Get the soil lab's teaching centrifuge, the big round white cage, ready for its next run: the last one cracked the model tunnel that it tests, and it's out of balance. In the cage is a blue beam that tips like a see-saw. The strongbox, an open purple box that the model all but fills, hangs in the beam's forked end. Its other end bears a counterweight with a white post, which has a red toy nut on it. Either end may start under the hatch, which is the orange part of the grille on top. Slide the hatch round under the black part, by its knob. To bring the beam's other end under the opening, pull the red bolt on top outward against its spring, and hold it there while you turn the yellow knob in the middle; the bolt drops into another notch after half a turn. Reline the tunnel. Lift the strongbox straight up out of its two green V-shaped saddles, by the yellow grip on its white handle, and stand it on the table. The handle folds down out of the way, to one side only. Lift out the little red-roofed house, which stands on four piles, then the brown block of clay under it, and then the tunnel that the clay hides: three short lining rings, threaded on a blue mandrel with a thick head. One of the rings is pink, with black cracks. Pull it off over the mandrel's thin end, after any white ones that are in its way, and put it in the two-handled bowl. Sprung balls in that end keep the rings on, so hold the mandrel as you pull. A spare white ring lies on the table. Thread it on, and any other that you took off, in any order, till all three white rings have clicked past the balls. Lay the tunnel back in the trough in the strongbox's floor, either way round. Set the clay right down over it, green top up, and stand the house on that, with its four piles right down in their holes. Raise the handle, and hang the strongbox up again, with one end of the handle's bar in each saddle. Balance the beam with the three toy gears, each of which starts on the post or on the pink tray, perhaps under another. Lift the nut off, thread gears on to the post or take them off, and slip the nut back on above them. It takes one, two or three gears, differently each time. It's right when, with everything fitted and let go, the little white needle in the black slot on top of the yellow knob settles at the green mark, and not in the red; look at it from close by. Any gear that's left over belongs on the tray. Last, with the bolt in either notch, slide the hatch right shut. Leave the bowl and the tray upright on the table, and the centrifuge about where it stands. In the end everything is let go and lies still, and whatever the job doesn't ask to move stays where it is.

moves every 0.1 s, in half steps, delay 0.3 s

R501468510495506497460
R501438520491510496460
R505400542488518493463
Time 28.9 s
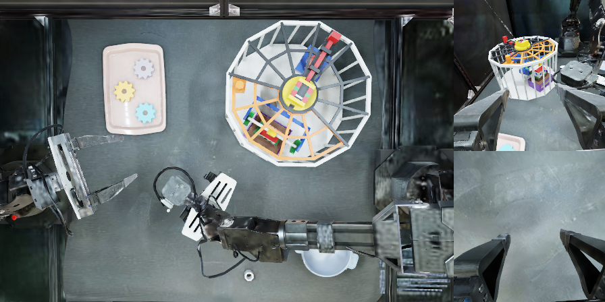C591 R489709225466591524557499582062 L462663246595512529528511405061

R508372564483524492482
R516362578483526492493
R522368585483524492500
R522392583486520493500
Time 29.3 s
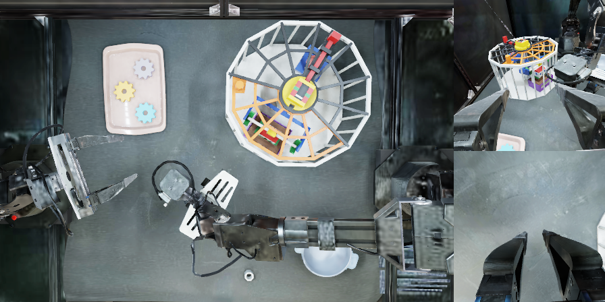C591 R491702227475595521562499578015 L462663246595512529528511405061

R521410579488516495500
R521426571489514497500
R521438573491512496500
R522446577493510498500
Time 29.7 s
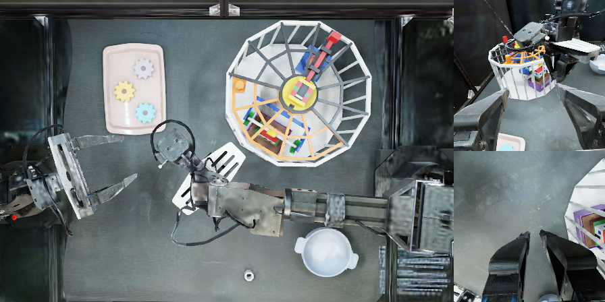C591 R496686240487598514572500569011 L462663246595512529528511405061

R523452579493510496500
R523462581493510496500
R526464582495508497500
R526466584495508497500
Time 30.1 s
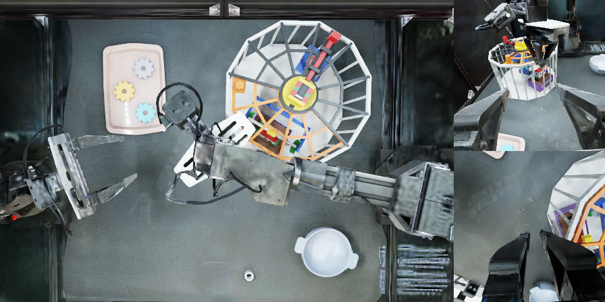C591 R500676252492599509577500564011 L462663246595512529528511405061

R515474558498506499500
R517476558496506499500
R519472565496504499500
R525468578496506499500
